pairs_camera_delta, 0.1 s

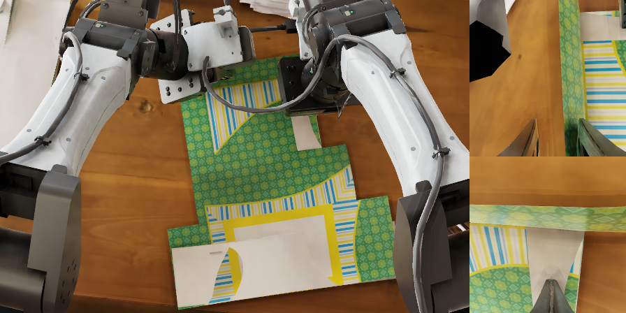R 89 -70 962, -20 24 95, 97 -10 23, 0. L -18 -121 957, 62 -1 79, 17 98 -12, 29. Camera 951, 0 -19 -98

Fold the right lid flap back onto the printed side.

R: position x=+0 y=+3 z=+10 rotation rx=+0.1 ry=-0.1 rz=-0.1 | L: position x=-1 y=-8 z=+17 rotation rx=+0.8 ry=-0.2 rz=+0.3 grip=+1
